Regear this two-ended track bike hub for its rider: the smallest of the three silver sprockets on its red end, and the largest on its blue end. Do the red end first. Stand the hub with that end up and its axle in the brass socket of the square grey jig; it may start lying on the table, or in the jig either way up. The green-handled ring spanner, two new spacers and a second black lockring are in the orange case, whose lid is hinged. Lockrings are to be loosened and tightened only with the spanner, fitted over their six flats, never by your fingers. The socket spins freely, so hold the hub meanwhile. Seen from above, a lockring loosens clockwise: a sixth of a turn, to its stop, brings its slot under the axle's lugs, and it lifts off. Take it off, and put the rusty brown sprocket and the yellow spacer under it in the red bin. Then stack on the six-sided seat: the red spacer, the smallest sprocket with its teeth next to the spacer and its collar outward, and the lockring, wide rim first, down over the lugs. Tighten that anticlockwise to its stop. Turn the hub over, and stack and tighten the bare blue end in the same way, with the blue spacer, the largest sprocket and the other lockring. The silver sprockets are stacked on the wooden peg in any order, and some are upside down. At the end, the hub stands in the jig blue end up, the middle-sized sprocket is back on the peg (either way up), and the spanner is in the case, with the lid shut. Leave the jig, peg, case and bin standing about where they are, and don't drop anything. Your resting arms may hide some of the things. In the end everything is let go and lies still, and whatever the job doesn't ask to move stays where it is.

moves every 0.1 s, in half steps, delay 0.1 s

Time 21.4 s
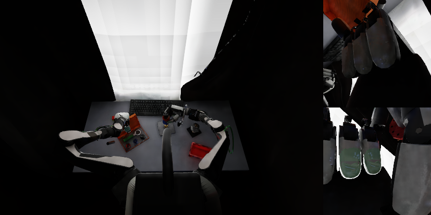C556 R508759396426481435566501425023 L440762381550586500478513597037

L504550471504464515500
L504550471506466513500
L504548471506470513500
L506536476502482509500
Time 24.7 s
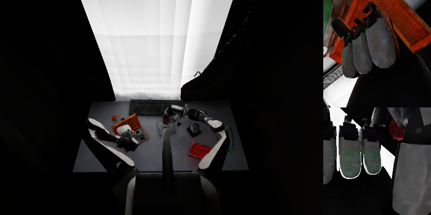C556 R508759396426481435566501425022 L439786373533591523443500582032

L502502499500500500482
L502500499500500500495
L500500500500500500495
L502500499500500500495
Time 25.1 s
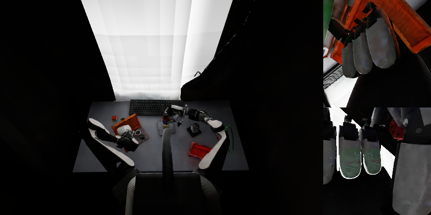C556 R508759396426481435566501425022 L439786373533591523443500582017

L502500499
L502500499
L500500500
hold
L500496500
L500492500
L501476502
L501462502
L512440514502504499490
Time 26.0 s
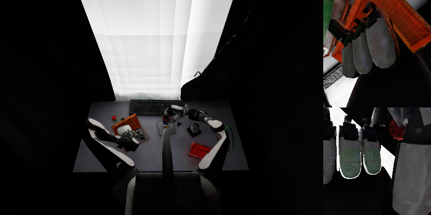C556 R508759396426481435566501425022 L440785372533592522443501582017

L520428520502510499490
L543418535505518496490
L555416540503522495490
L566414544505526493490
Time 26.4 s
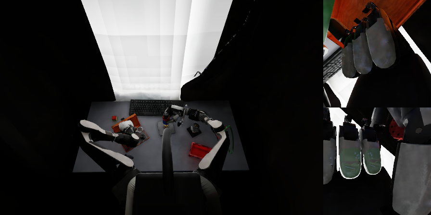C556 R508759396426481435566501425022 L445772376534592517451501587017

L569414544505528493490
L569414544504528492490
L567414542505528490490
L566414541507528489490
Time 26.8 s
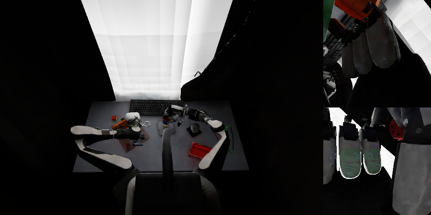C556 R508759396426481435566501425022 L457757383538592510470502595017

L565416537505530490490
L566416538505532490490
L570414540505532490490
L574420544506534492490
